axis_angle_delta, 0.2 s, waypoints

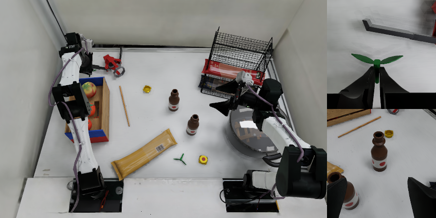R 323 -168 206, 40 91 -9, 92 -40 0, 80. L 570 417 51, 50 1 -87, -2 -100 -2, 7. Camera -155 46 951, 49 -1 -87, 0 -100 1

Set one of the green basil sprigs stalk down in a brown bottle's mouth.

right rotation: 0.04 -0.91 0.41 0.1; gripper: 8.0
left position: 0.1 0.0 0.6; rotation: 0.20 -0.98 0.01 0.4; gripper: 0.0
